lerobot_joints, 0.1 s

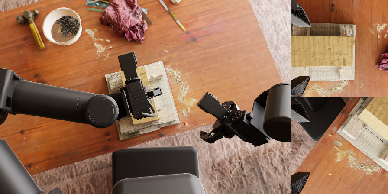R joints 61 -106 -57 -142 -120 61 -33, 267 -204 133, 13 16 -98, 79 -61 1, 108. L joints 77 144 73 -137 169 -26 81, 343 57 178, 20 5 -98, 27 -96 0, 108. Camera 207 0 945, 17 4 -98, 1 -100 -4
{"right_j1.pos": 61.3, "right_j2.pos": -106.4, "right_j3.pos": -57.3, "right_j4.pos": -142.2, "right_j5.pos": -119.7, "right_j6.pos": 61.5, "right_j7.pos": -32.9, "right_grip.pos": 100, "left_j1.pos": 77.1, "left_j2.pos": 143.8, "left_j3.pos": 73.0, "left_j4.pos": -136.6, "left_j5.pos": 169.3, "left_j6.pos": -26.0, "left_j7.pos": 80.9, "left_grip.pos": 100}

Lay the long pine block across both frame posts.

{"done": true}
